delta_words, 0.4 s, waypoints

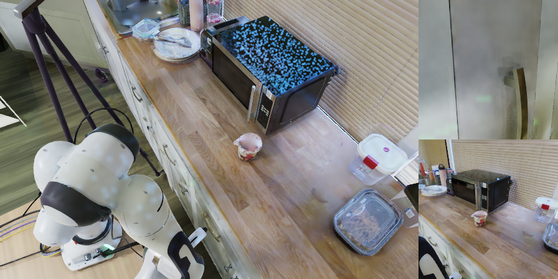R -28 1093 322, 49 58 65, -54 79 -30, 29. Camera 983, 0 82 57, 100 0 0

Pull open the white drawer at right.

R right 24 down 35 away 27 tipaway 1 tipright 4 open 1
